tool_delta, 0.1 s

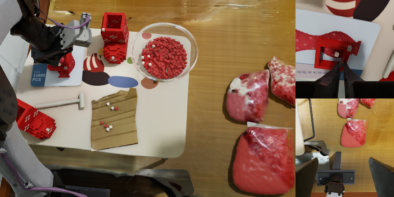R 287 413 200, 4 88 47, 100 -1 -7, 87. L -283 694 336, 26 97 -2, 19 -7 -98, 6. Camera 737, -4 95 31, 100 4 0

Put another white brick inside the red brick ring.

R500500500500500500500 L500485496504500504495
